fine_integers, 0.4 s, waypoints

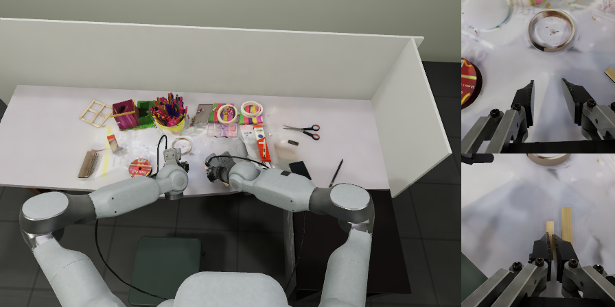R 610 93 41, 43 41 -80, 70 -72 0, 8. L 615 214 74, 56 10 -82, 18 -98 0, 30. Camera 37 10 1233, 48 0 -88, 4 -100 2
60984,9310,4094,-25753,-10460,-8534,764,61456,21432,7365,-29310,-2583,-9236,3031

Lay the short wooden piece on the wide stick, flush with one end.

63751,9618,3142,-25753,-10360,-8478,0,61457,21441,7362,-29318,-2573,-9252,3210
